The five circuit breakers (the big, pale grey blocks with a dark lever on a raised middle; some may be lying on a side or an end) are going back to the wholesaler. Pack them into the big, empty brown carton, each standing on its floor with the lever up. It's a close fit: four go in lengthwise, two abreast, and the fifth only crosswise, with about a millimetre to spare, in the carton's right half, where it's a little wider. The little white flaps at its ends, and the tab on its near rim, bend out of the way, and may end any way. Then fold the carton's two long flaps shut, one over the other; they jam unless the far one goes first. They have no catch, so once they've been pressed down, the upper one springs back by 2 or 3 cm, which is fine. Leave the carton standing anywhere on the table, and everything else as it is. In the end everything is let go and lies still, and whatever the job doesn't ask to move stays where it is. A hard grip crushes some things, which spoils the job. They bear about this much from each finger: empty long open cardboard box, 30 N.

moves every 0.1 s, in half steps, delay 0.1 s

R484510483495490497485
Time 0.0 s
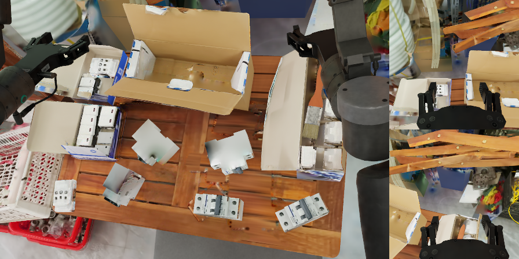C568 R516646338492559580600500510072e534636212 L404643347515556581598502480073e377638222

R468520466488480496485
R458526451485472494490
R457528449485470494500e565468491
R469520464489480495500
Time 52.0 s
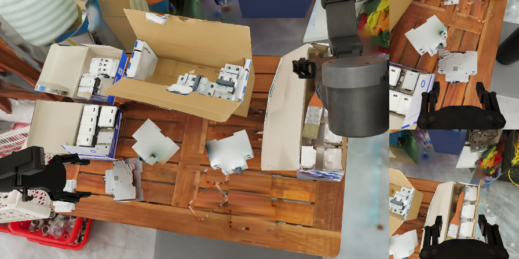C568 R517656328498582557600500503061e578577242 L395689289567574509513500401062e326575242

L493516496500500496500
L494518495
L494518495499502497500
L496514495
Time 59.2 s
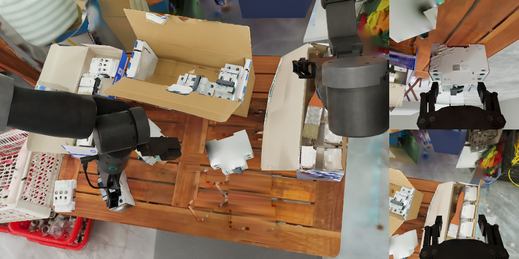C568 R517656328498582557600500503061e578577242 L401695284451585481536500407066e381579296

L505498498508498471500
L512496499511498465500
L509496496512498463500e415478465
L509496496512498463500e420478459
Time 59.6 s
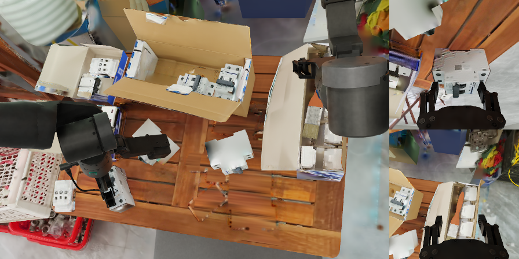C568 R517656328498582557600500503061e578577242 L402696285470595489536500407066e365577291

L503496499513500466500
L504500497513498466500
L505502496511498465500
L502502496511498465500e418510419
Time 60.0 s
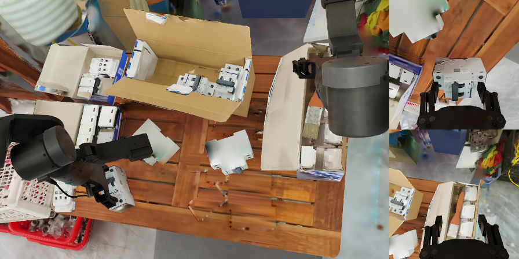C568 R517656328498582557600500503061e578577242 L404696286496600499535501406066e350574281

L502500496513498466500e420518410
L505502494511496465500
L505502496506498480500
L495502493e489506481
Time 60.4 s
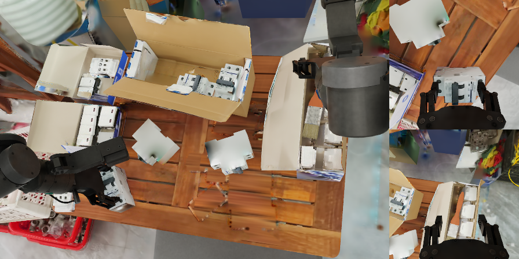C568 R517656328498582557600500503061e578577242 L405696286519598508536501407066e337575267

Le496506491
hold
hold
hold
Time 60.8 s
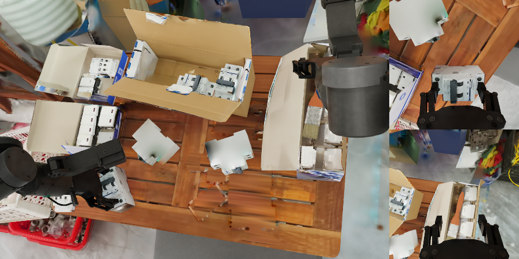C568 R517656328498582557600500503061e578577242 L405696285519598508536500407066e336575265

L502498501500500500472
L501500503500500500472
L502500501500500500482
L500500500500500500487
